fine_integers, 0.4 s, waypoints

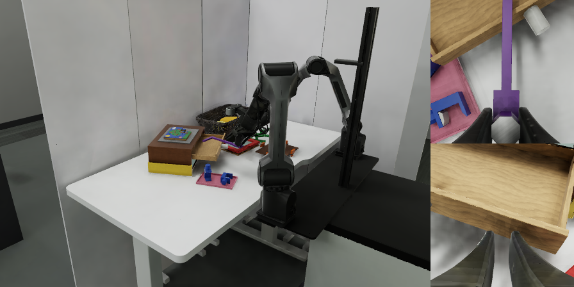R 393 8 78, 55 67 -49, 78 -63 1, 13. L 264 111 135, 43 -2 -90, -3 -100 0, 18. Camera -441 1112 636, 59 -71 -38, -77 -64 1
39305,765,7754,-21618,-10346,-12640,1260,26356,11119,13532,30532,-415,6966,1757

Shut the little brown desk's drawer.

44241,2973,7537,-21804,-10160,-12566,1186,26358,11204,13599,30566,-414,6941,360
